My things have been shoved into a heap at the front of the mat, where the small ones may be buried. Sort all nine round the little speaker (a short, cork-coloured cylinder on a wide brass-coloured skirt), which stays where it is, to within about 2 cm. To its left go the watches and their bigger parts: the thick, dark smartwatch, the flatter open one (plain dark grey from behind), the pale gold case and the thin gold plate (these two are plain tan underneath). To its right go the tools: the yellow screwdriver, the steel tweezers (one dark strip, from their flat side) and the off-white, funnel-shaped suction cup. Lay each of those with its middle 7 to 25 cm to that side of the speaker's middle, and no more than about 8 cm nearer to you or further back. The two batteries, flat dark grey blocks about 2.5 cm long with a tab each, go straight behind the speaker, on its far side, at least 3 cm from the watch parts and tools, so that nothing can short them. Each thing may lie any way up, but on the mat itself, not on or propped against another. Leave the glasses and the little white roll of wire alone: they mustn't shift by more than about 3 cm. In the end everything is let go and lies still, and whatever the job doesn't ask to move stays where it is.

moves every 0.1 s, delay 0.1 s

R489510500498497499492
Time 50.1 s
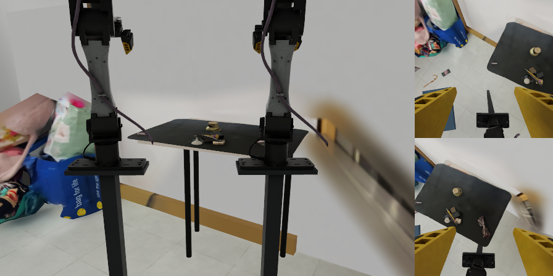C515 R557499522498586550600501501094 L421500520499587550600500501094

R478521501497493497492
R479520500497494497500
R479518499498495497487
R477517499499494497487
R471523498498492496494
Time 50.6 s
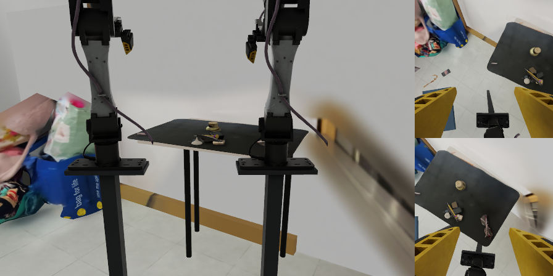C515 R548508522495589544599499512077 L421500520499587550600500501094

R480517498499495497500
R480517498499496497487
R478518500499495497487
R471524499497493497494
R480517500498496497500
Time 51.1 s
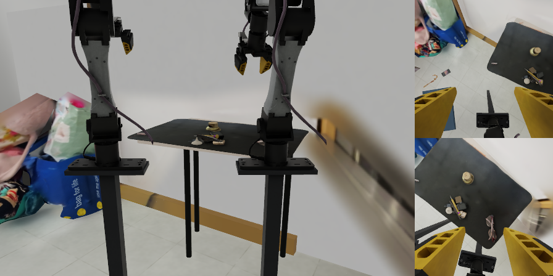C515 R537518522493592539597497525062 L421500520499587550600500501094

R480520501497495497488
R477524502497494497488
R471531502495492497494
R480524501496495497500
R480523501496495497487
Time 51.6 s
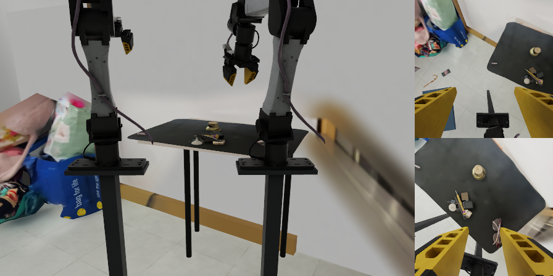C515 R526527522491594534593495537051 L421500520499587550600500501094

R477524501496493497487
R471530501495491497494
R479524500495494497500
R480525500496494497488
R477527502496492498488
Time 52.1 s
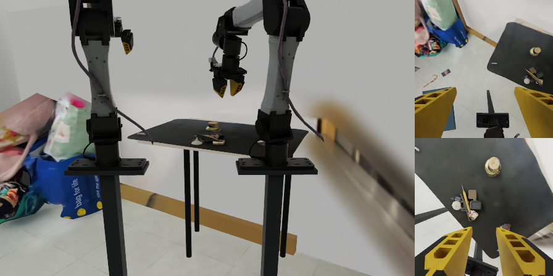C515 R516537522491596526588495548035 L421500520499587550600500501094

R473533501495490497495
R480527499495492497500
R481527498495491498500
R480527499496491498500
R479530498496490498500
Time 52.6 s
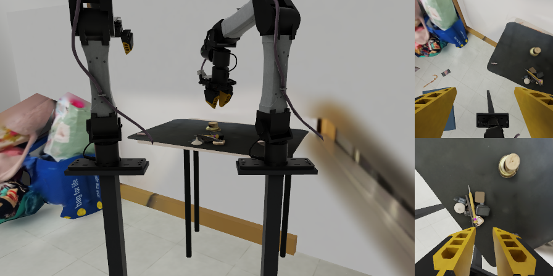C515 R508547523492598521582495557027 L421500520499587550600500501094

R482528497495490498500
R487518497497493499500
R489515498497494499500
R489513498496494500500
R489514498496494499500
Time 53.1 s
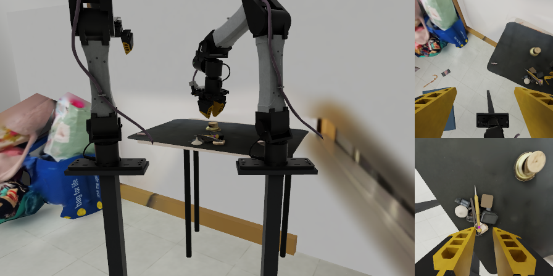C515 R503556523494599515576495564027 L421500520499587550600500501094

R488511500497495500500
R487507501498495501500
R487505503499496501500
R487504504499496502500
R486503505500496502500
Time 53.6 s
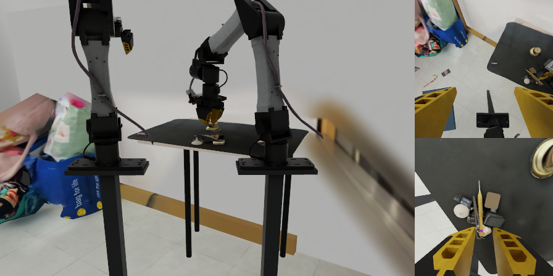C515 R502562521497600509573497568027 L421500520499587550600500501094

R487500506501497502500
R488497505501497503500
R490495506501498503500
R490495506502498503500
R491495506502498503500
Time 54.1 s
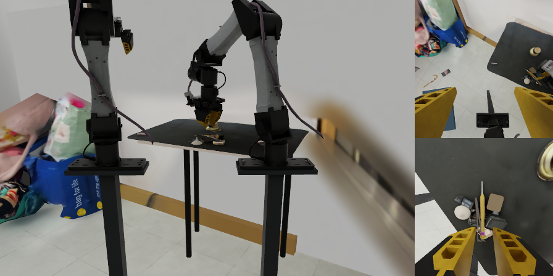C515 R500563521497600507572497569027 L421500520499587550600500501094

R492496505501498502500
R492497504
R495498502
R498500500
hold
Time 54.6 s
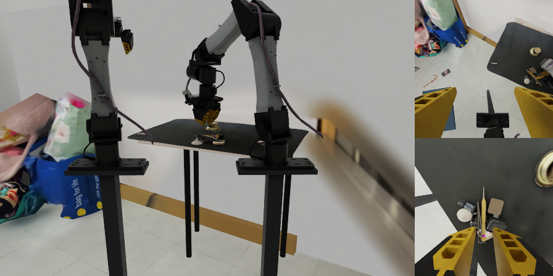C515 R498562523495600508571498570027 L421500520499587550600500501094

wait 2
R506502497
R511504494498500499500
R515507489497500498500
R518509484496500497500
R521509482495500496500
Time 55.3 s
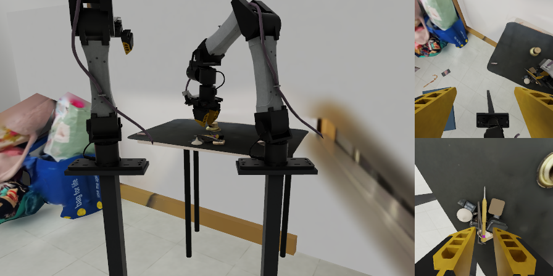C515 R499563522495600507570498572027 L421500520499587550600500501094

R521506484496500497500
R520507485496501497500
R519508486496501497495
R515505489497501498500
R513506491497501498500
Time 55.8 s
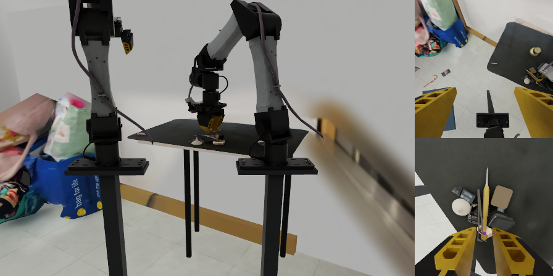C515 R503568517499600502569499573024 L421500520499587550600500501094

R511508493497502498500
R511510493496502497500
R511511493496502497500
R510513492496502497500
R508513492496502497500
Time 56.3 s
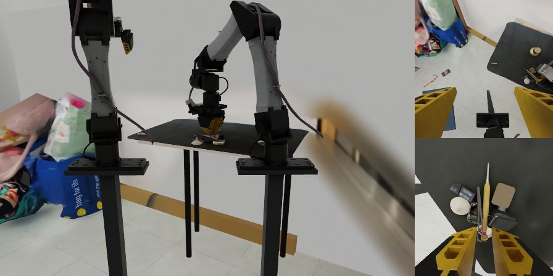C515 R503569517500600500568500573023 L421500520499587550600500501094

R507513491496502497500
R508511491496502497500
R508508492497502498500
R508507493497502498500
R508507493497502498500
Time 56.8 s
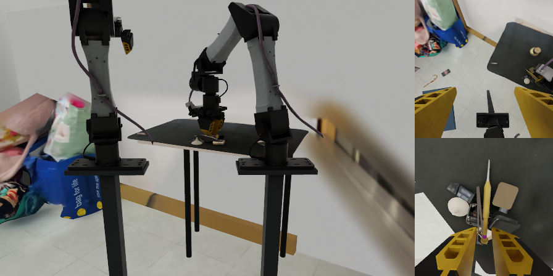C515 R503570517501600499568500573023 L421500520499587550600500501094

R508507493498502498500
R506506493498502498500
R504503496
R503501499
R502501499
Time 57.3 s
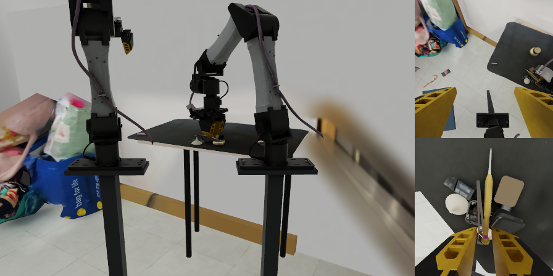C515 R504572515502600497569501572023 L421500520499587550600500501094

R502501499
R502501499
R502501499
R502501499
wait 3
R502500500500500500494
R503500502500500500494
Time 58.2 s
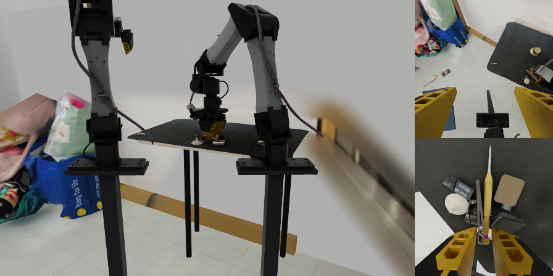C515 R505572515502600497569501572021 L421500520499587550600500501094

R503500502500500500489
R502499502500499500490
R501496501501499501493
R500492501502499502495
R500485502504499503495
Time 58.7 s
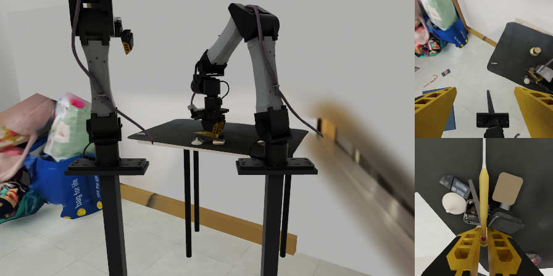C515 R505572515502600497570501571008 L421500520499587550600500501094

R500478502507499505495
R498471505511499507504
R496467508514499509500
R495473509512499507500
R496481507507499505500
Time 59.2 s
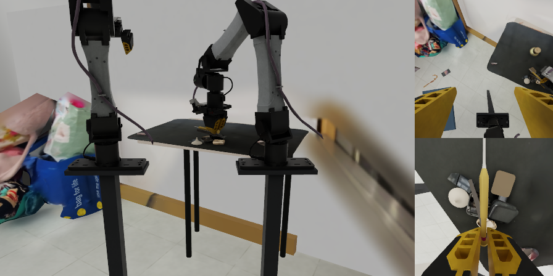C515 R506567514498600504570499571008 L421500520499587550600500501094

R497488506505499503500
R497489506504499503500
R497489507504499503500
R496488508505499503500
R496488507504498503500
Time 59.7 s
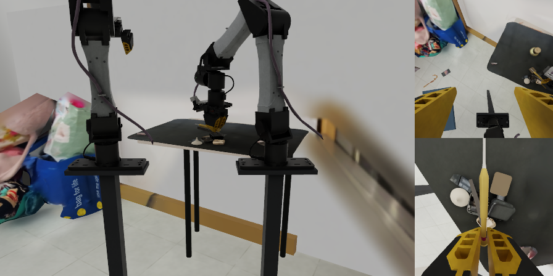C515 R507566514497600506570498571008 L421500520499587550600500501094

R496490506504499502500
R496494505
R497496504
R497496504
R497496503
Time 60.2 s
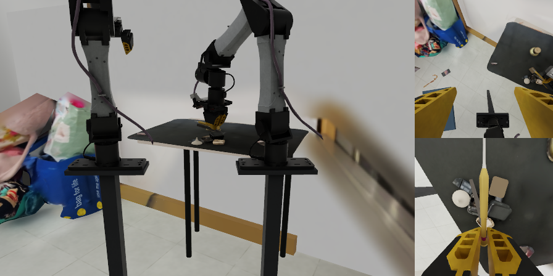C515 R506564515495600508570498571008 L421500520499587550600500501094

R498497502
hold
hold
hold
R506498509500505501500
R513495519501510501500
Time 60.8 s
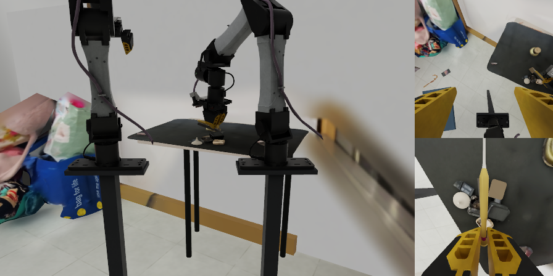C515 R506563516494599509570497571008 L421500520499587550600500501094

R521495529501516501500
R525498532500520500500
R520504522498517499500
R522510520496517499500
R525511523495519499500
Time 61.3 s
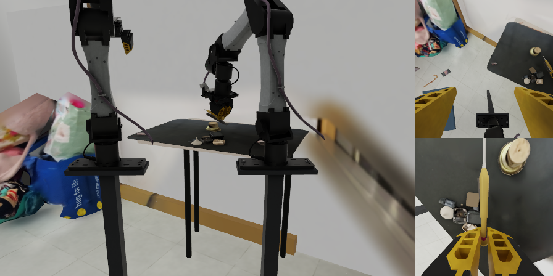C515 R512558528493598517582496557008 L421500520499587550600500501094

R522510521496517499500
R522511522496518499500
R524512524496519500500
R522512521495517499500
R524514521495519500500
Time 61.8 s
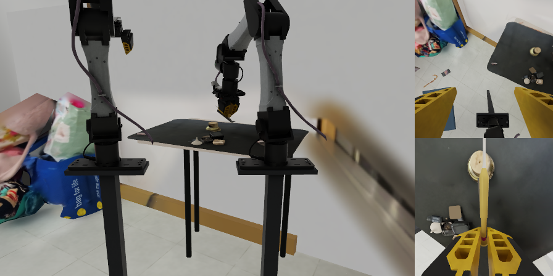C515 R520558540495598519592498538008 L421500520499587550600500501094

R524514525495520500500
R522514520495517500500
R522522519493519500500
R520529517492519500500
R518530515492517500500
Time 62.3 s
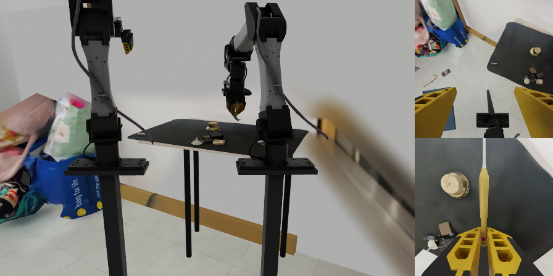C515 R527559550497598518598500518008 L421500520499587550600500501094

R514533506491515499500
R509532502492513499500
R507532500492511499500
R508531499493510499500
R508525499494508499500
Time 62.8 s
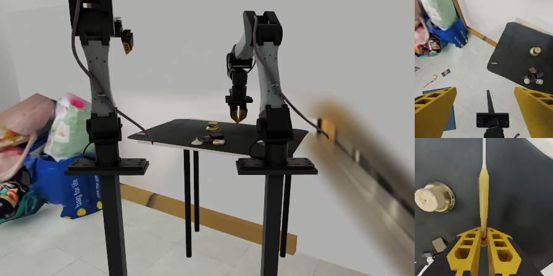C515 R530567554498599512600501503008 L421500520499587550600500501094

R507522499495506499500
R506522498495504499500
R505523498495503498500
R505523497494503498500
R505521497495503498500
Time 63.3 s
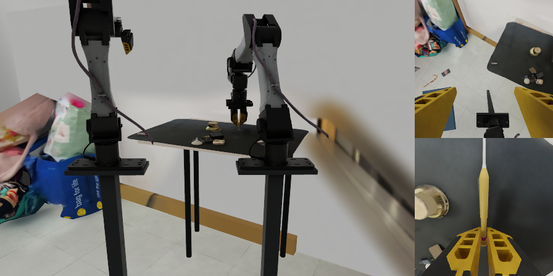C515 R531570554499599511600501500008 L421500520499587550600500501094

R505518497496503499500
R502516496496503499514
R499516495495503498508
R500516494495502498500
R501516495495502498500
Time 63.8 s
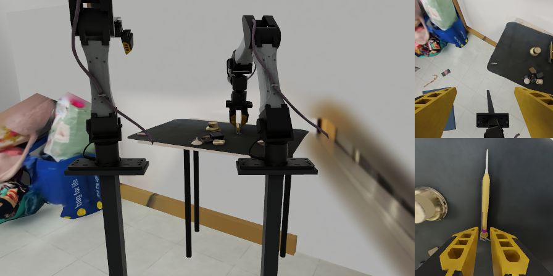C515 R531571555499599511600502498017 L421500520499587550600500501094

R502517494495502498500
R502517494495502498500
R502517494495502498500
R502517494495501498500
R502514494496501498500
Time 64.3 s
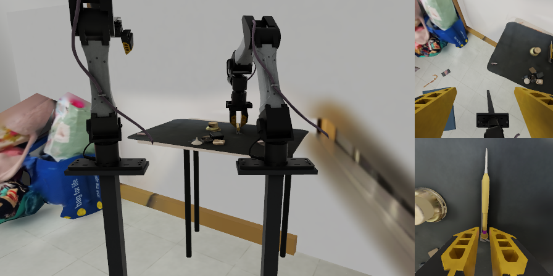C515 R531573555499600510600501497016 L421500520499587550600500501094

R501509496497501499500
R500504497
R500503497
R500502497
R500501498
